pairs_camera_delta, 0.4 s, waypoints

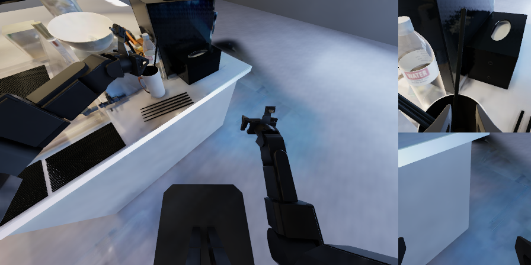R 266 -73 544, 1 -64 77, 100 1 0, 99. L -234 -307 475, 40 -58 71, 90 41 -17, 22. Base. Camera 451, 0 -50 -87

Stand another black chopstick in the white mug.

R: position x=+0 y=+0 z=+0 | L: position x=+62 y=+43 z=+4 rotation rx=-17.6 ry=-7.9 rz=+15.3 grip=+1
